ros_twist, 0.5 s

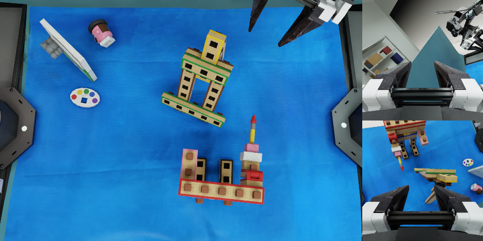R 99 -137 306, -51 35 -78, 40 90 15, 52. L 186 168 503, 33 -93 17, -69 -36 -62, 47. Camera -163 15 770, 23 -1 -97, 0 -100 1

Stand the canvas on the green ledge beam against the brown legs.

right_twist: {linear: {x: -0.002, y: 0.000, z: 0.000}, angular: {x: 0.00, y: 0.00, z: 0.00}}
right_gripper: {position: 0.052}
left_twist: {linear: {x: -0.018, y: 0.018, z: -0.115}, angular: {x: 0.56, y: -0.24, z: -0.20}}
left_gripper: {position: 0.032}
